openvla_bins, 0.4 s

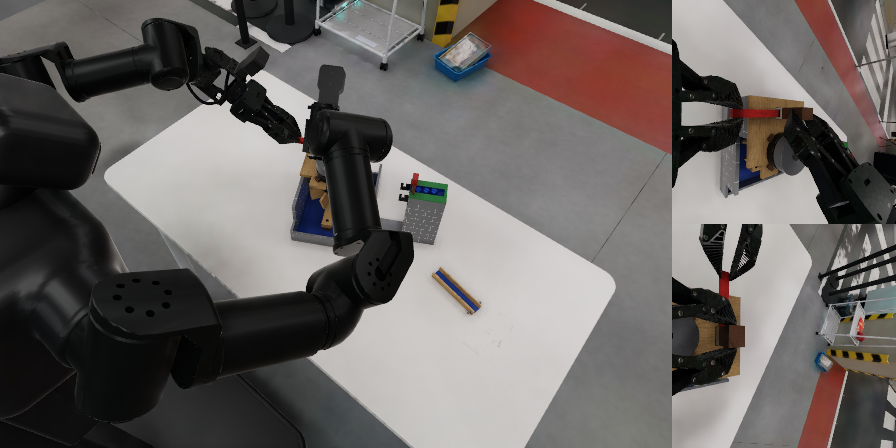R 6 -207 1099, 14 -17 98, 98 16 -12, 30. L -96 -209 1135, 73 50 47, -19 80 -56, 14. Camera 976, -1 -56 -83

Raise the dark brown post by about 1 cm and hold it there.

128 128 128 128 128 128 63 129 128 128 128 128 128 0
